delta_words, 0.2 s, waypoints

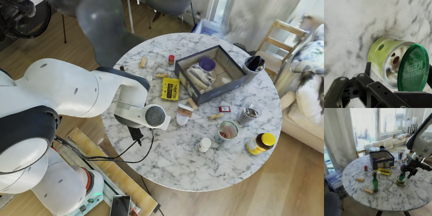R -85 860 395, -19 89 42, -36 -46 81, 78. Camera 933, 0 89 45, 100 0 0

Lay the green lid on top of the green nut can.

R right 5 down 1 away 6 tipaway 0 close 31
